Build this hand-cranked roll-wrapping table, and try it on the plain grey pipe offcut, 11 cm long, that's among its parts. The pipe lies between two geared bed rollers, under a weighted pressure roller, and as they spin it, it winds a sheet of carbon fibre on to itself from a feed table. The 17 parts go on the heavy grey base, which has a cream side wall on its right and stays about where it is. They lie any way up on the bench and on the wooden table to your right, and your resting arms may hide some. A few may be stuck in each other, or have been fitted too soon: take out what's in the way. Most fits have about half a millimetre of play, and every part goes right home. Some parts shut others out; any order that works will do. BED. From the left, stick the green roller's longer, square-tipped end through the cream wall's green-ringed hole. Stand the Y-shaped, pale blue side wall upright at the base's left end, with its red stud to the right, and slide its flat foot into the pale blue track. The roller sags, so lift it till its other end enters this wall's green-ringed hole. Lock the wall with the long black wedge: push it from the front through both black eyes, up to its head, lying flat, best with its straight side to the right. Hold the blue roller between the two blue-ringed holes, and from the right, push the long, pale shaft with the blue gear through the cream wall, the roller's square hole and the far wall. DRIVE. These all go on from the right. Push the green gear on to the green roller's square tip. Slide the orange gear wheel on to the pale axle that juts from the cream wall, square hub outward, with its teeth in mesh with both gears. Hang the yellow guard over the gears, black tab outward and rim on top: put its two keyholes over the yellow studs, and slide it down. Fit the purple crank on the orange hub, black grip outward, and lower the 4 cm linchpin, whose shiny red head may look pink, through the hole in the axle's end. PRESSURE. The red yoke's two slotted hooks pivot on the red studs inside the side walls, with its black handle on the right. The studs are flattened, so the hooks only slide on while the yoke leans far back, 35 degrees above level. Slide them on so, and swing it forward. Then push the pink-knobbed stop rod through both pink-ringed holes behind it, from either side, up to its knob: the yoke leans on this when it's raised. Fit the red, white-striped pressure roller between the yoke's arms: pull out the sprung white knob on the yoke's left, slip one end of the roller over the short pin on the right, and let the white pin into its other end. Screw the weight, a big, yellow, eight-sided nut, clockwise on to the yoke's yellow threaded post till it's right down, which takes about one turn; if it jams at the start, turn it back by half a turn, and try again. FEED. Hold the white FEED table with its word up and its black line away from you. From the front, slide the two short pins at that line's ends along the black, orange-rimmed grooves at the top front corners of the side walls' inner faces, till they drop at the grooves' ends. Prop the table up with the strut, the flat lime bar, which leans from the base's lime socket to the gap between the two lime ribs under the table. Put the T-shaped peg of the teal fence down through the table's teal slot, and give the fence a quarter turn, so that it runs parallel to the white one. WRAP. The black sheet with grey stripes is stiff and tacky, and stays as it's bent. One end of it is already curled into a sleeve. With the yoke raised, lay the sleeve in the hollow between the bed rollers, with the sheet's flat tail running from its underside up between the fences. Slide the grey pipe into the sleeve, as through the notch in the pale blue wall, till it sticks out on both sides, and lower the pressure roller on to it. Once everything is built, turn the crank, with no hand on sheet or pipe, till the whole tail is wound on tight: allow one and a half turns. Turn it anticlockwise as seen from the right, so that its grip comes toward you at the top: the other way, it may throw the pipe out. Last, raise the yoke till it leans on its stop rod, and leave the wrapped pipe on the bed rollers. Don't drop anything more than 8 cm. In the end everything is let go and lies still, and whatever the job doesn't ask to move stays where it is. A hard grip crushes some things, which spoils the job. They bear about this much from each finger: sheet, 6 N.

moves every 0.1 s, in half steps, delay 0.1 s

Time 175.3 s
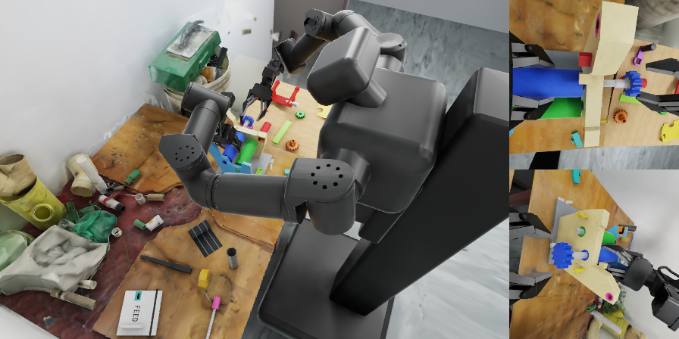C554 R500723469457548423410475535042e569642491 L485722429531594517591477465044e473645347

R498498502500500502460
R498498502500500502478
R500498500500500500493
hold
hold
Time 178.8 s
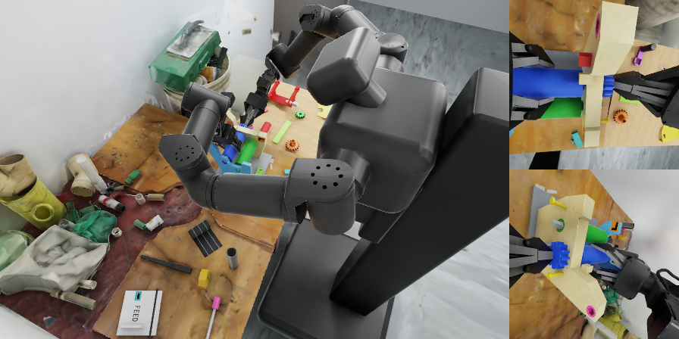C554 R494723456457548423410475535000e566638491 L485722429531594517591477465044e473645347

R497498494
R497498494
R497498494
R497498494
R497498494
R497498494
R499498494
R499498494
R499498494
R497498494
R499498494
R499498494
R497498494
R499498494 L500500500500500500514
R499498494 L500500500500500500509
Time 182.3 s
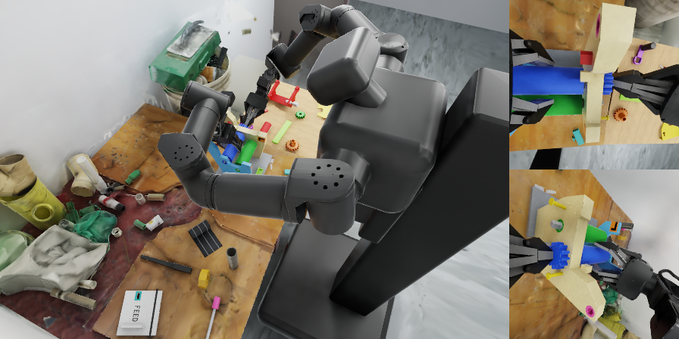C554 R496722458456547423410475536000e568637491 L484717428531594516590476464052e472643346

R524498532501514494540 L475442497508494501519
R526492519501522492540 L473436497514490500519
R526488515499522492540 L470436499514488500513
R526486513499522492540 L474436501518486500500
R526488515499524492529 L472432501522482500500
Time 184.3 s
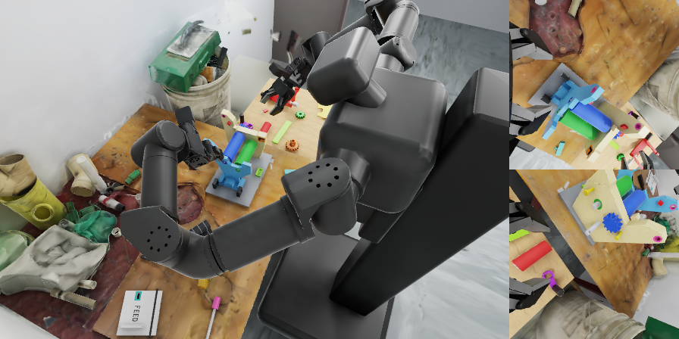C554 R517726486437572471458499591070e616631490 L466704394506593537592480533070e469643301

R515504528501518492500 L491518441490478497500
R528510533501522488500 L490516433489474495500
R525508525501520490500 L489516439492478497500
R531510523501520492500 L491514439492478497500
R543514521501522490500 L492512432491476495500
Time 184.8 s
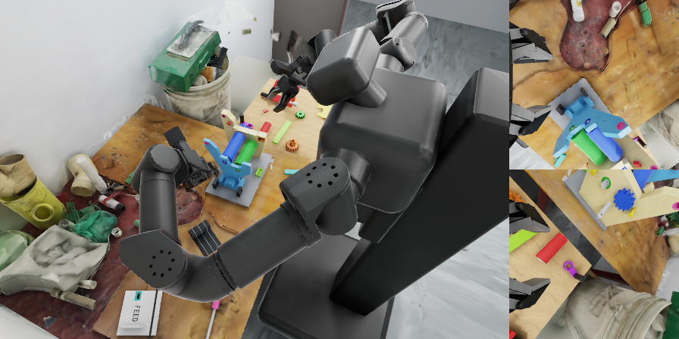C554 R523728493440578483473501596070e625637485 L464707380502595531583481553070e473642289

R545514521499522490500 L489512435491478495500
R548512517499520490500 L489514437491478495500
R562516517501522488500 L488516433489474495500
R560516513501520490500 L491518437489476495500
R552516514501520490500 L491522439489478495500
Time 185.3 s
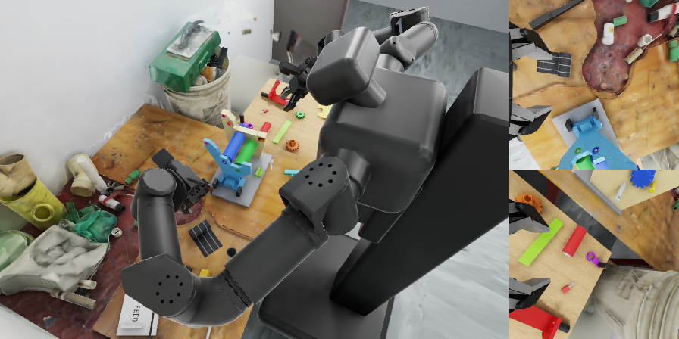C554 R536732497446584494492502600070e633640479 L461710364501597523569483570070e478640278

R552520518499522488500 L489528435489476495500
R548520517499520488500 L487528437489478495500
R544522519499518488500 L487534439489480495500
R541522522498520486500 L483540439488478497500
R541524526498520486500 L485544435488476497500
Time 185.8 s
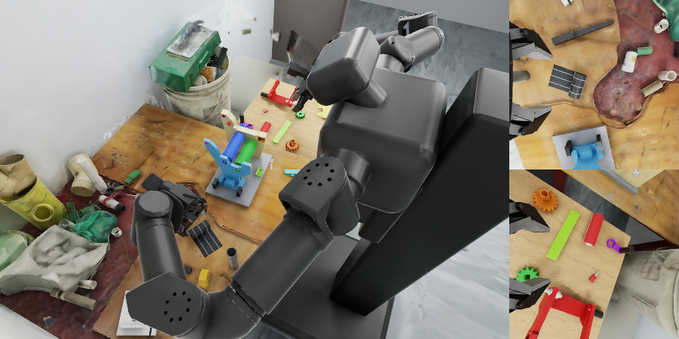C554 R548738502457590502510503599070e637642475 L458718349501599514553487584070e483639271

R535524524499518488500e498518496 L485546439487476495500
R535526524498518486500e496518498 L483548439487478495500
R529522521499518488500 L486546443488480497500
R518514516499512492500 L489530459492486499500
R513514513499510494500 L492524467494488497500
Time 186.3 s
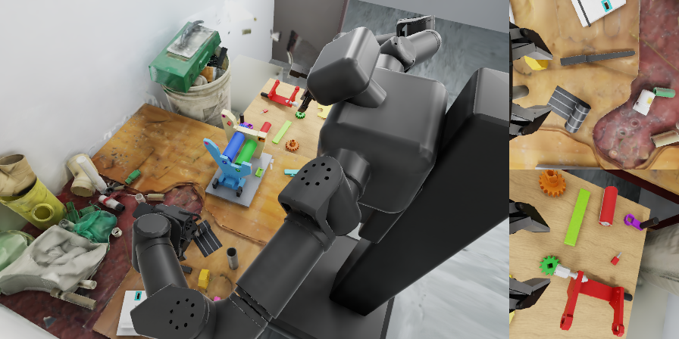C554 R556743507467594506524502597070e635644475 L455728336502600505538494592070e486640268

R516514514499510492500 L490524469494488499500
R515512512499508492500 L493524471494488499500
R511508513500508496500 L493520475494492499500
R511508509500506496500 L494516479496492498500
R511508507500506496500 L494514483496494498500e506512497
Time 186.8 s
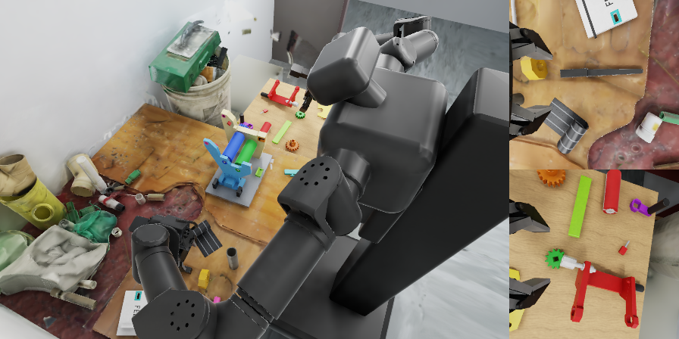C554 R559746510472596508531501595070e634645476 L453733330503600501530498595070e486641268

R506508503 L496510486e504512500
R506506503500504498500 L497510490498496500500
R507506505 L497508490
R507504505500504498500 L495508489498496500500
R507504505 L494508487498494498500
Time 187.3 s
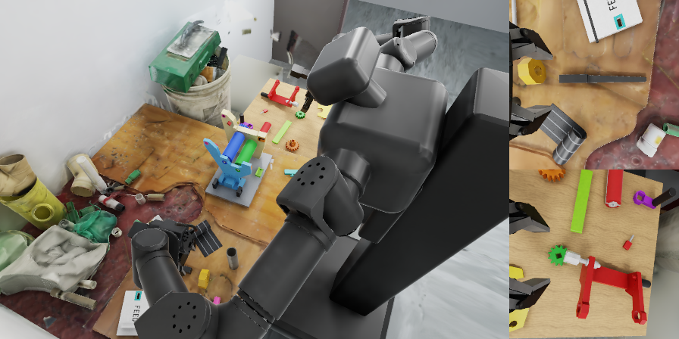C554 R561747511475596509534500594070e633645477 L453735328504600500527499596070e487642268

R502504504 L497506490
L500502496
hold
hold
hold
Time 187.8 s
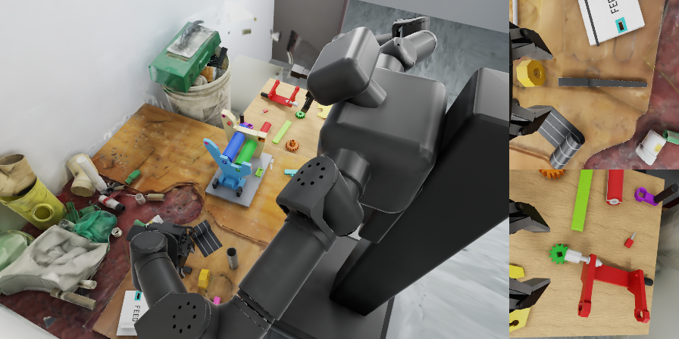C554 R561747511475596509534500594070e633647476 L453736327505600499526499597070e487643268

R498508500500516498495 L500518498498500500472
R496514498500532498495 L500536496498500502472
R494518497498538500500 L504544498500502500481
R490520497498538502500 L506542495
R490520497500536502500 L504540498
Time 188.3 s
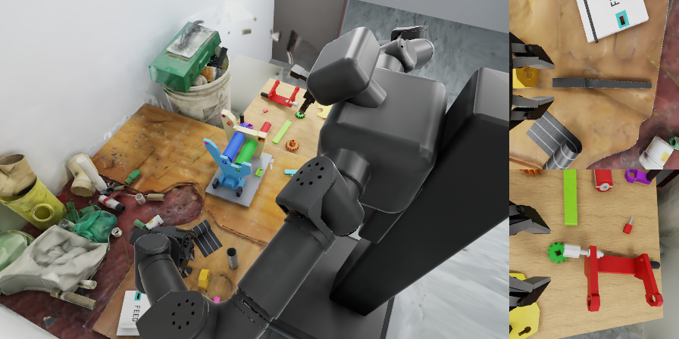C554 R560751511479597515557499582065e632654473 L453743326504600499526500596043e487645269

R491518495498536500500 L502538498
R492526499498532500500 L502530498
R490530503500524502500e485548475 L502522498
R490528499500518502500 L500516500
R492518499498510500500 L500510500
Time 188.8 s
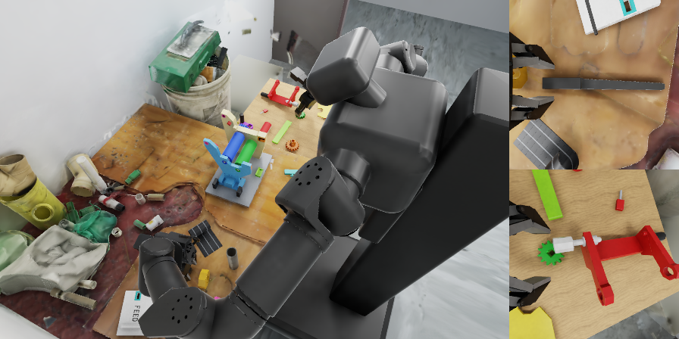C554 R559757512484597520576499565065e630665468 L453750326504600499526500596043e486648271

R494514501 L500506500
R498514502 L500506498
R498514502 L500506500
R498514502 L500506500
R498512500 L500504500
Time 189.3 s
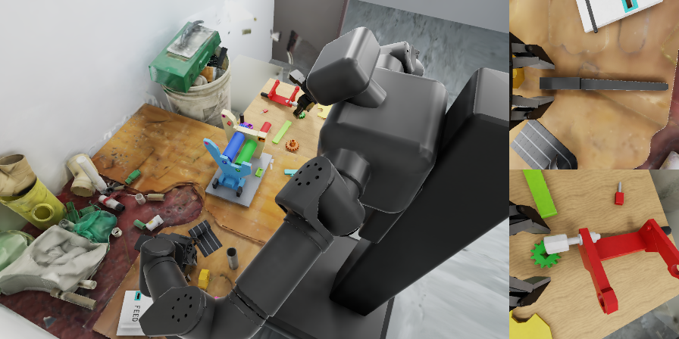C554 R558760512484597520577500564065e628667467 L453751326504600499526500596043e486649272

R498512500 L500504500
R496512500 L500504500
R498508498
R500504498
hold
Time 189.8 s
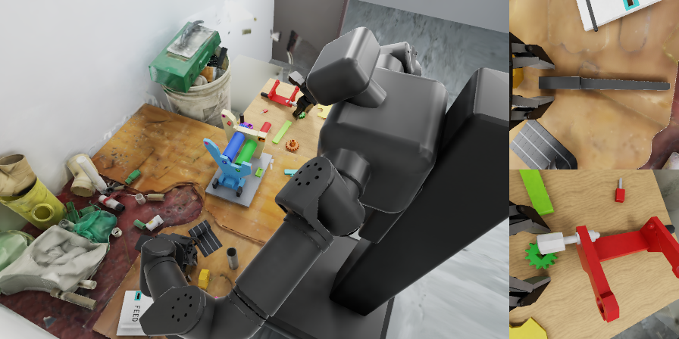C554 R557762513484597520577500564065e627668467 L453752326504600499526500596043e486649272

hold
R500502498500500500460 L500502500500500500460
R500502498500500500460 L500500500500500500460
R500502498500502500460 L500500500500500500470
R500500498500502500460 L500500500500500500483
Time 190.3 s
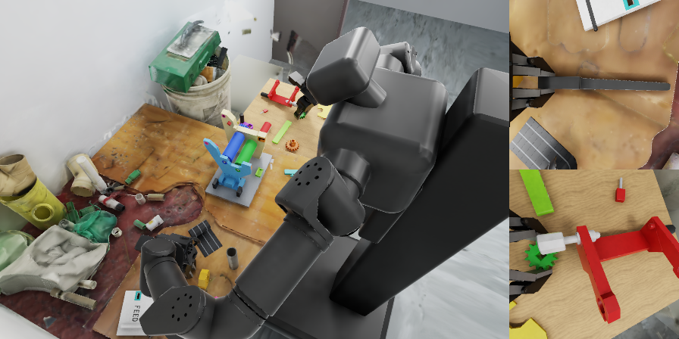C554 R557762513484597520577500564044e627668467 L453752326504600499526500596018e486649272

R500500498500500500460 L500500500500500500483
R500500498500500500460 L500500500500500500483
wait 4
R513464490 L500470500
R524430479 L502438502
R515420470495496507490 L511426513
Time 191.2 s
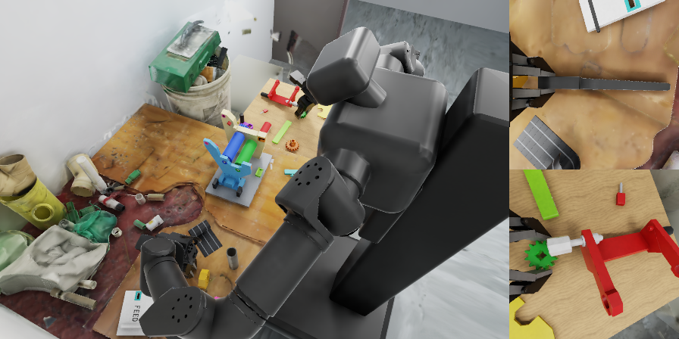C554 R559756510484597519577500563044e630666466 L454747326505600498526500597018e486647270

R500426462485492514490 L527430525500502504490
R484452464482490516490 L544446533500506502490
R473476471480490516490 L550458537
R473488477483494514490 L542470530
R473488479483494514490 L542472530502504502490
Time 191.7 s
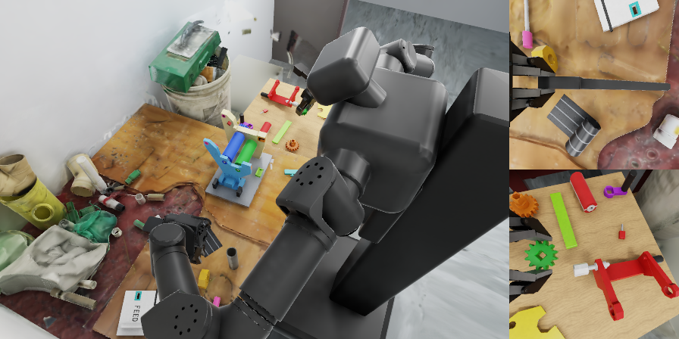C554 R555745500470595502571521567044e635661466 L464734333504600498528501596018e488643267

R466486470480492516490 L548468533
R471488479483492514490 L546470529500504500490
R471488477483492514490 L544470529500504500490
R469486473480492516490e485508508 L548468533500504502490
R471488477483492514490e485510506 L544472531
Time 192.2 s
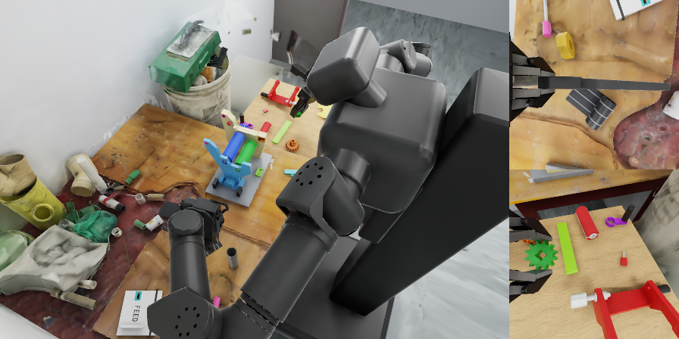C554 R547742492456588482561544566044e633661468 L475727341502600498531502595018e489643266

R470490479483494514490 L548476533502506500490
R466488470480492516490 L553476538
R473490477483492514490 L550480535
R471488477483492514490 L552486532502504500490
R467486474480492516490 L558490536
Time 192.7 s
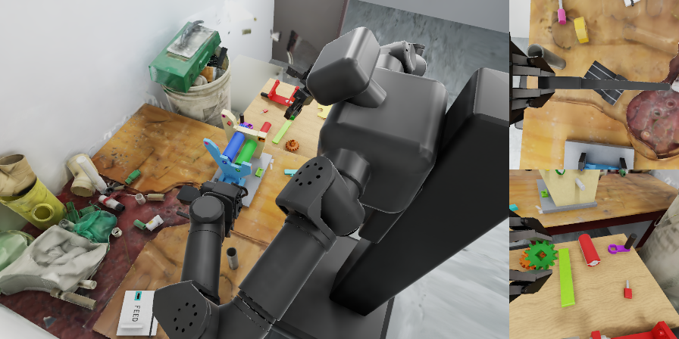C554 R539739484446577465550562560044e629663470 L486722349501600499533501594018e487646269

R471490477483494514490 L554492532500506498490
R473490477483492514490 L554500532
R467486472480490516490 L558504536
R471490479483492514490 L558504532502504500490
R471490477483494514490 L556512530
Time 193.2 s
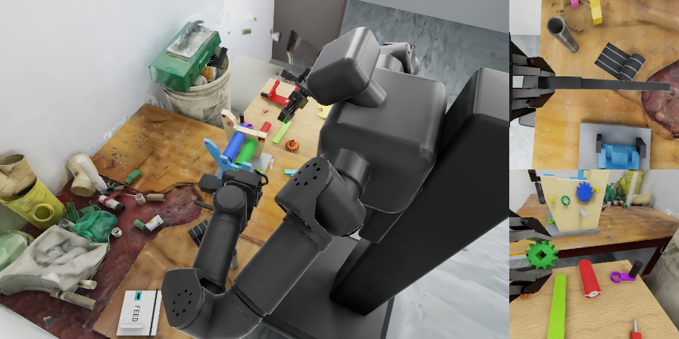C554 R531736477439560448535579551044e623665472 L500722358501600499535501594018e485654276

R467488474480492516490 L558520532
R469488477483494514490 L555518528
R467488477483494514490 L553522526e491528541
R465486472480492518490 L553530528e489530547
R469490475483492514490 L547526525502504500490
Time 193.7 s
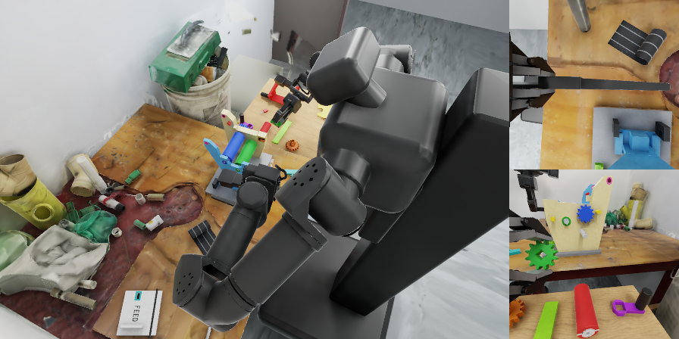C554 R523732469436541435520591537044e616669474 L513728366501600500535500594018e484663285

R469490475481492514490 L545532521
R465486472480492516490 L551538524
R469490475483494514490 L547534521e497526549
R469488475482494516490 L545534521e500524550
R469488475482492516490 L541534524
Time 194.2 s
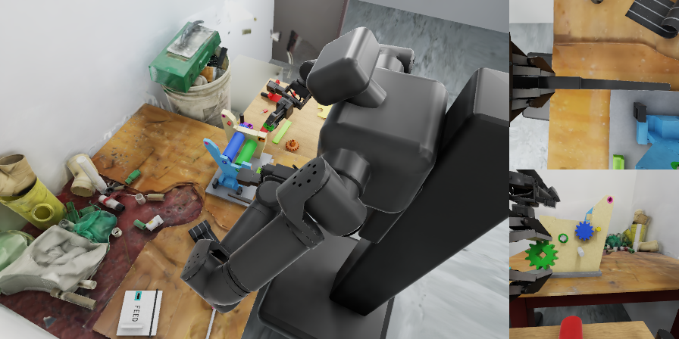C554 R516729462436520425505597522044e608673473 L524736372501600500536500593018e485671296

R469490475483494514490 L545532521
R481494488491496507490 L525518509
R485496490492496505490 L519514508e489500531
R485492490493496507490 L519516510e486498540
R485494488493498507490 L519516512
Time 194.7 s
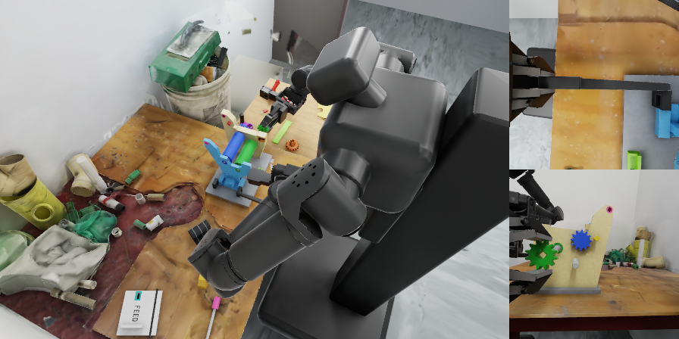C554 R511727457439506421495599511044e601676473 L531741376501600500535500594018e486675305

R487496493493498507490 L517514510502502502490
R491496495494498505490 L513510509
R491498495496498504490 L513510505e487492530
R492496497 L511508505e480486536
R492498497496500502490 L504506504
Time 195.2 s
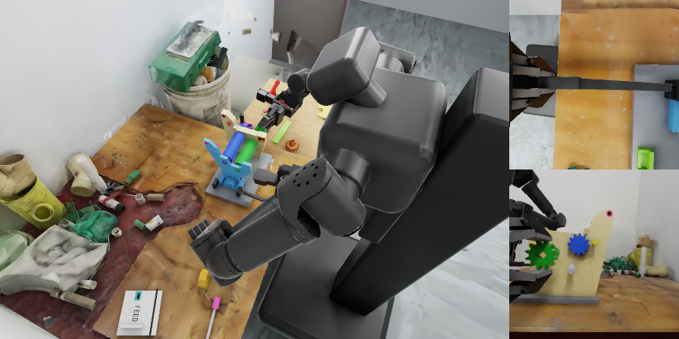C554 R509726455440500420491599506044e598678472 L535744378501600501536499593018e485676311

R494496497496500502490 L506506503
R496498496496498502490 L507506505
R496498498 L504504504e485486530
Le483482526
hold
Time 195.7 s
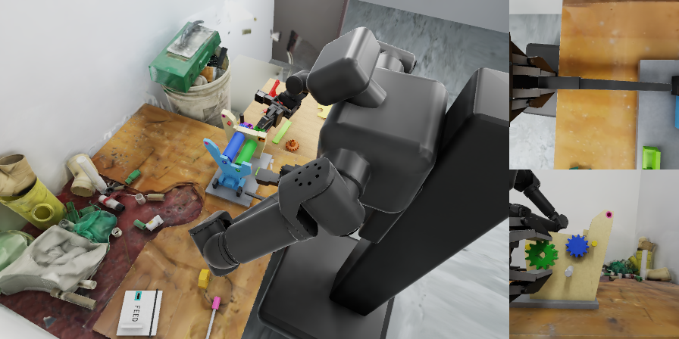C554 R508726454441497419489599503044e596678471 L536745379500600501536499593018e483675316

hold
hold
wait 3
L494498503498500498490
L488498503496500496490
L483496508498500496490
